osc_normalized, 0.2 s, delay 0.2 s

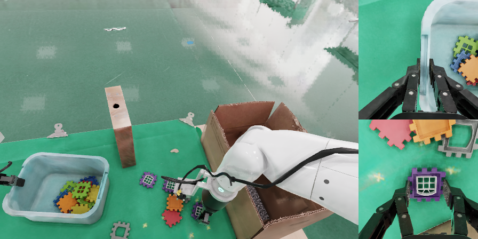R 400 -245 18, 5 3 -100, 87 -49 3, 50. L 566 282 108, 28 -14 -95, -26 -96 7, 13. Camera 222 -55 745, 60 -22 -77, -23 -97 10

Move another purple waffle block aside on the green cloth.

[0.000, 0.003, 0.001, 0.001, -0.011, -0.008, -0.30, 0.000, 0.000, 0.000, 0.000, 0.000, 0.000, 0.94]
